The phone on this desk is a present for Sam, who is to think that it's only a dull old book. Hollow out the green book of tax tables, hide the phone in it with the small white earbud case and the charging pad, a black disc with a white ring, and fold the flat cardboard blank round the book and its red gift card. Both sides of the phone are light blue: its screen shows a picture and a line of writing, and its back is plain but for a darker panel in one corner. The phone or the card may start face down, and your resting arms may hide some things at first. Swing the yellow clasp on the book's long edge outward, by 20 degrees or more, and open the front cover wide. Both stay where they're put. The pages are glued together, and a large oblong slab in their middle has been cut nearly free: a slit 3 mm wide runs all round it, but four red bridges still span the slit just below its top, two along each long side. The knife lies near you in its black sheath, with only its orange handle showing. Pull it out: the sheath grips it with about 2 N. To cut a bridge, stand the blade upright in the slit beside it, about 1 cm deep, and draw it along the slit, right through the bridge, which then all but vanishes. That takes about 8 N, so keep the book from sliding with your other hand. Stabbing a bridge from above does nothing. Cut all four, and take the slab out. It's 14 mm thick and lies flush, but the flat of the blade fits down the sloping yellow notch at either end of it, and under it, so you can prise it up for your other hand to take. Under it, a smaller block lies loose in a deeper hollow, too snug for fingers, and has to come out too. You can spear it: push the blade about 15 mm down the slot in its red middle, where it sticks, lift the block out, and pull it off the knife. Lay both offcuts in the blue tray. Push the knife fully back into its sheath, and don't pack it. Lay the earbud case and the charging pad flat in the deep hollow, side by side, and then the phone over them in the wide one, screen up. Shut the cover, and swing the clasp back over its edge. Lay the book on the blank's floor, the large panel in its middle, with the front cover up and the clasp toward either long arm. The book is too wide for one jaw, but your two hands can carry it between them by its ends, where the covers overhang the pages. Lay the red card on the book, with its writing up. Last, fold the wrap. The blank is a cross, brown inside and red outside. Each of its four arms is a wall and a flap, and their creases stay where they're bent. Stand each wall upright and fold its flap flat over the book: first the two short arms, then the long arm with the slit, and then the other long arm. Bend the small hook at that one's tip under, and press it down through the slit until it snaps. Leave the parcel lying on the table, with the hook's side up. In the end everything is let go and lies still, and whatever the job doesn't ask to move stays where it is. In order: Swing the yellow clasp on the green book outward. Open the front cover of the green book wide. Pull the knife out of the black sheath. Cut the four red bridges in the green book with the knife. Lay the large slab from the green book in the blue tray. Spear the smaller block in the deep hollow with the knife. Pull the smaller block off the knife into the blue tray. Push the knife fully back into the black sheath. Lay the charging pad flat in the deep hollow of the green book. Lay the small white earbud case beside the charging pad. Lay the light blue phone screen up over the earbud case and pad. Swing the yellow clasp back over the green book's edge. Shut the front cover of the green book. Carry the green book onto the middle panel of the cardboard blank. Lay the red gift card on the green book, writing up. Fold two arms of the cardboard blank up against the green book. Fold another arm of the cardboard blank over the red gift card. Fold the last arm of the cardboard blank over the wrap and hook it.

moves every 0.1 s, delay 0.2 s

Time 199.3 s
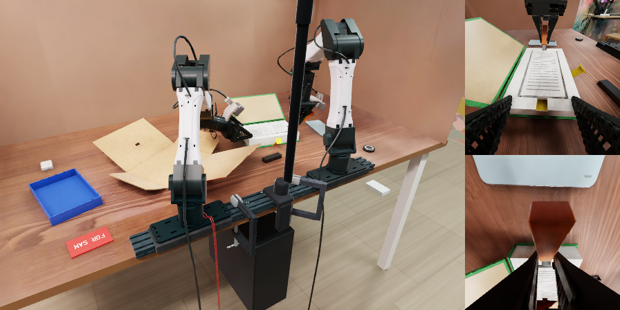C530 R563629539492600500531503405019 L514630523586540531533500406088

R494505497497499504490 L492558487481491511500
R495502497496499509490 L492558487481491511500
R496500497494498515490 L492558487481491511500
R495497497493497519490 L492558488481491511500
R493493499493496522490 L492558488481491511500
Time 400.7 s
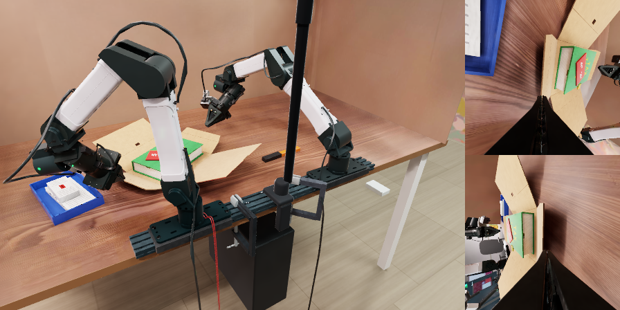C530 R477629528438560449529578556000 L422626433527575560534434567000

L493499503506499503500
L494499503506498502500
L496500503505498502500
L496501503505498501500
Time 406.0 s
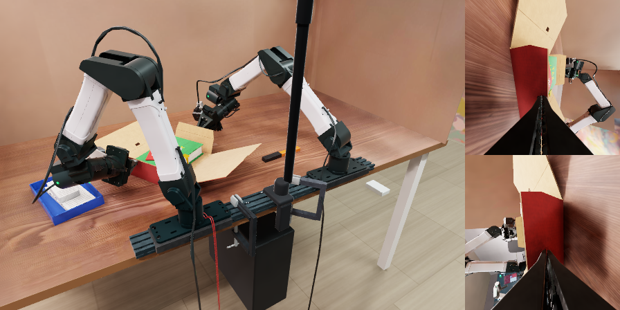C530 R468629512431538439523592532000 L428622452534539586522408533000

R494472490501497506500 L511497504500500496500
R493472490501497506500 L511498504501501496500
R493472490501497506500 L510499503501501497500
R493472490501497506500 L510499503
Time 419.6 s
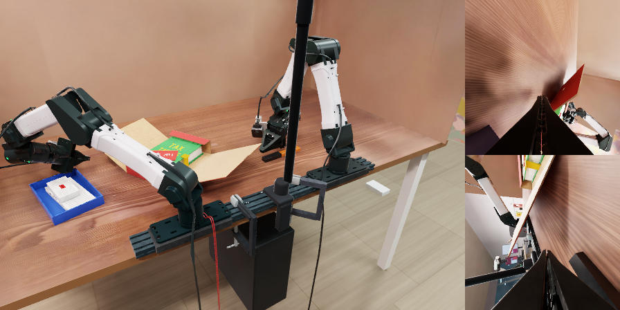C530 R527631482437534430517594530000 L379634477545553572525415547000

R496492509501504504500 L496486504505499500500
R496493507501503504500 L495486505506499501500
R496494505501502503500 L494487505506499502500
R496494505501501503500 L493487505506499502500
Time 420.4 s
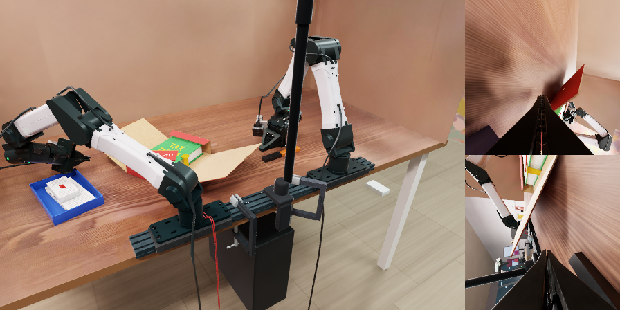C530 R527630483434532432517594529000 L379634477545553572525415547000

R497495505502501502500 L520484531504501497500
R497495505502501502500 L522482531504500496500
R497495505502501502500 L522469519504499496500
R497495505502501502500 L520453507504498497500
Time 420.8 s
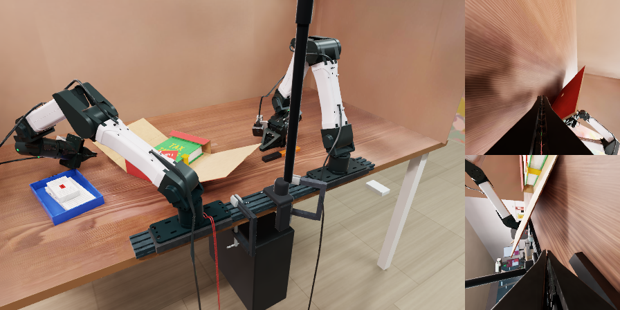C530 R527630483434532432517594529000 L384635486546554571528416546000

R497495505502501503500 L514432496507497502500
R497496504502501502500 L513422492509497505500
R497497504 L519422488510497505500
R497497503 L525428485510497504500
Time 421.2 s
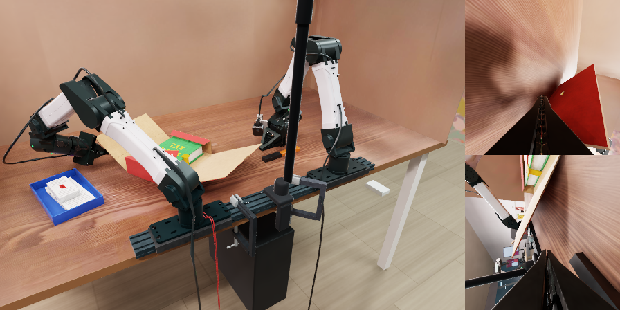C530 R527629483433532433516594529000 L394629485549554568524416549000

R498498503 L528438483509497502500
R498498503 L528445483509497502500
R498498503 L523453486509498502500
R498498503 L525460485509498502500
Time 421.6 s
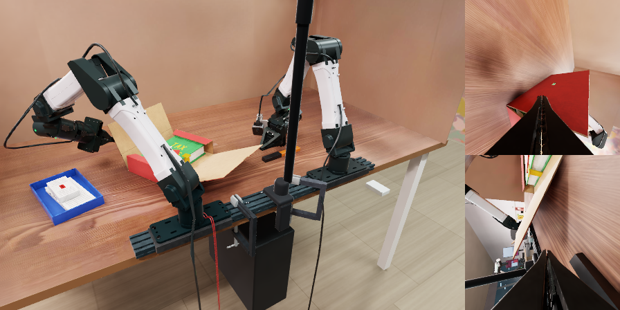C530 R526629483433532433516594529000 L405616479548555568525416549000

R498498503 L528465483509498502500
R498498503 L524468486509498503500
R498498503 L524473486509498503500
R498498503 L527479484508498503500
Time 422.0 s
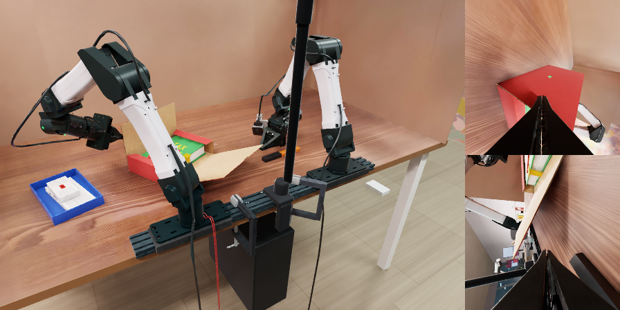C530 R526629483433532433516594529000 L415612473549554568524416550000

R498499502 L521481488508498501500
R498499502 L519489489508499502500
R499499502 L520498488507499502500
R499500502 L516497490507498502500
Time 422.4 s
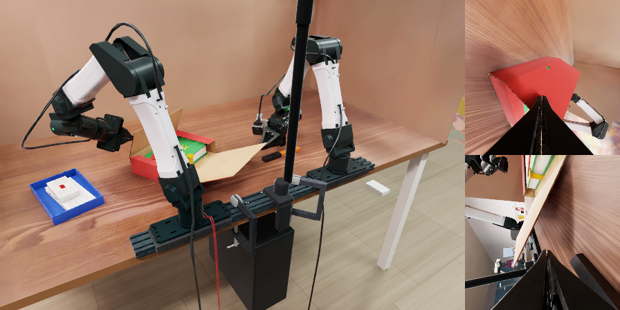C530 R526629483433532433516594530000 L424612468549554569525416548000

R499500502 L513502491505498502500
L512507491505498503500
L509505492504498503500
L506507492502499503500
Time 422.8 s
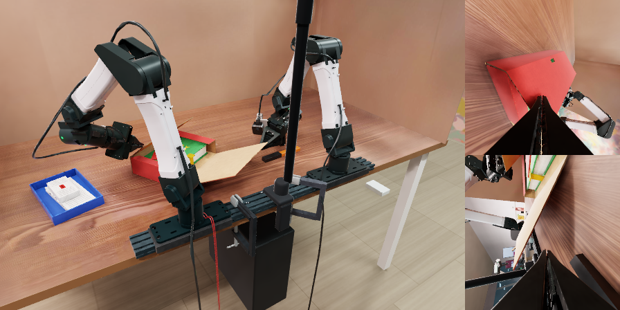C530 R526629484433532433516594530000 L431617465548554569526416548000

L501507493501499505500
L499510493500499505500
L498506494499499505500
L494505495499499505500
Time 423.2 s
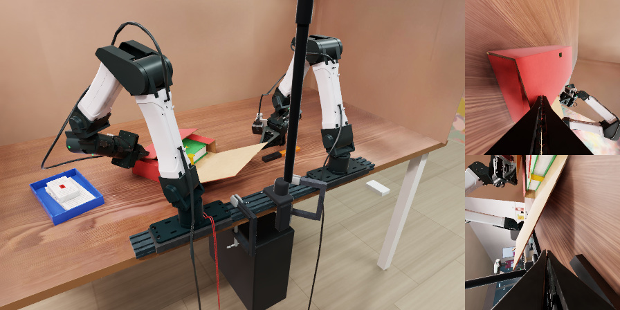C530 R526629484433532433515594530000 L434623463549555568526417549000

L492505495499498505500
L490505496499498505500
L490506496498498504500
L489506496498498504500
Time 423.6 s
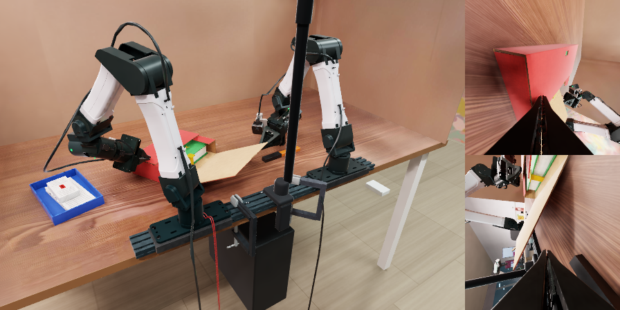C530 R526629484433532433515594530000 L434625462548557567528418550000

L488509495497498504500
L487511494496499504500
L488512494496499504500
L488511494496499504500
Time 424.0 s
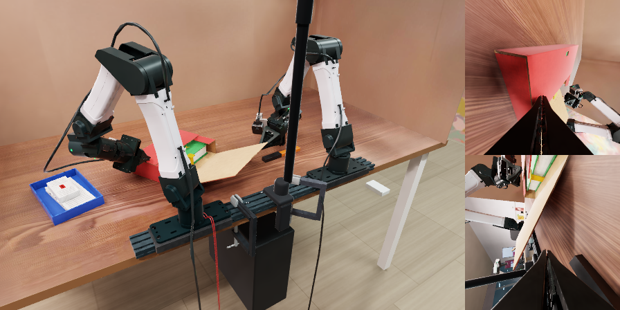C530 R526629484433532433515594530000 L434625462547557567528418549000

L488511494495499505500
L488511494495499505500
L488511494495499505500
L488511494495499505500
L488511494495499505500
L488511494495499505500
L488511494495499505500
R495500485 L488511494495499505500
R489499471499499500500 L488511494495499505500
R492496468495499498500 L488511494495499505500
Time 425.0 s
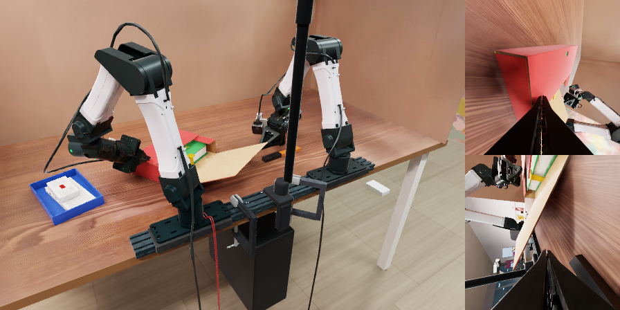C530 R525630485432533435513593534000 L434625462547556568528417549000

R492490464491500495500 L488511494495499505500
R491490466491501495500 L488511494495499505500
R488477474491501495500 L488511494495499505500
R488469486488502493500 L488511494495499505500
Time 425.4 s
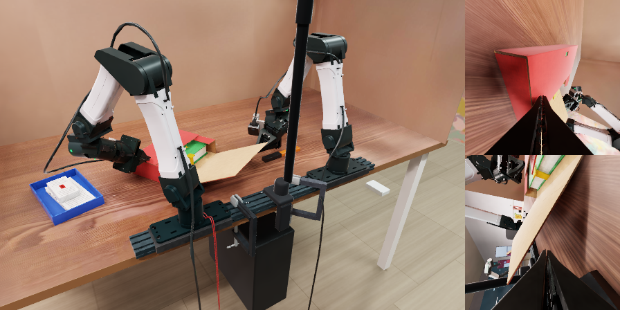C530 R521628477432534435508592539000 L434625462547556568528417549000

R484463498490502494500 L488511494495499505500
R475456505493501497500 L488511494495499505500
R466451511496500500500 L488511494495499505500
R462451513496500500500 L488511494495499505500
